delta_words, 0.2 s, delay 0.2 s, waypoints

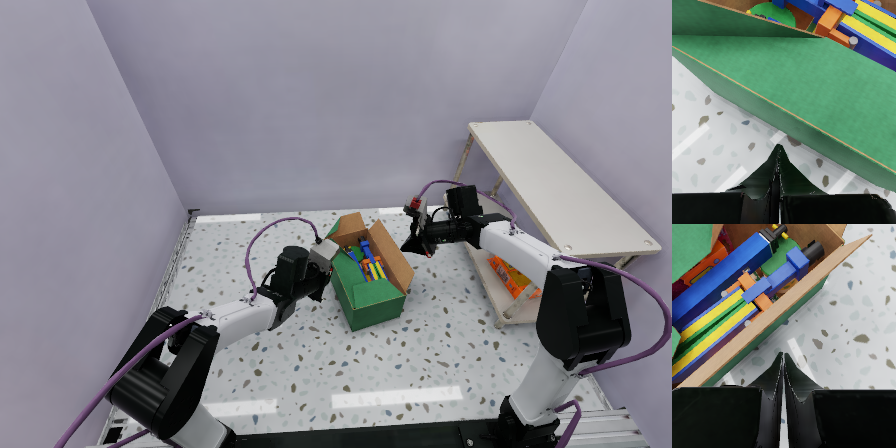R 184 653 528, -79 53 31, 38 1 93, 0. L -26 710 457, 54 50 67, 78 0 -63, 0. Camera 812, 0 73 69, 100 0 0

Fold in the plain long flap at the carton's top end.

R left 2 down 2 near 2 tipnear 1 cw 1 L down 1 tipaway 0
